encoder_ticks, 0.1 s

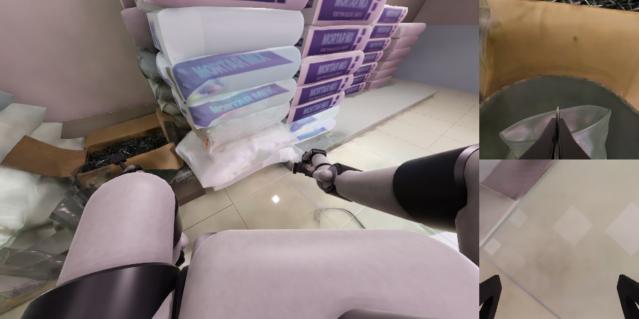R joints -30 -1 28 -40 -10 49 -4, 590 -329 81, 33 -11 -94, -30 -95 0, 89. L joints 4 11 45 -103 11 49 0, 480 584 225, 60 56 -57, 68 -74 -1, 2. Torso joints 19. Base. Camera 66 61 738, 71 0 -71, 0 -100 -1
1707,2033,2372,1591,1934,2604,2007,89,2091,2168,2557,880,2170,2606,2049,2,19,0,0,2048

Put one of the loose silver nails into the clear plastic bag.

1707,2033,2372,1591,1934,2604,2007,89,2072,2168,2551,967,2162,2460,2049,0,19,0,0,2048
